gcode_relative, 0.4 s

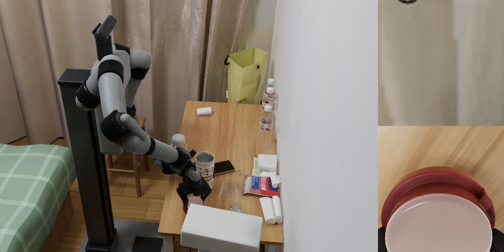R 356 -256 80, 2 1 -100, 84 54 2, 72. L 396 -98 60, 86 -52 0, -52 -86 0, 70. Camera 474 -1535 1319, -9 82 -56, 99 11 0

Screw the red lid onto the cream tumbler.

T1 G91 G1 X7.1 Y33.9 Z84.5 A-0.2 B-0.6 C3.1 S31.0
T2 G91 G1 X0.0 Y0.0 Z0.0 A-0.1 B0.0 C0.1 S29.9
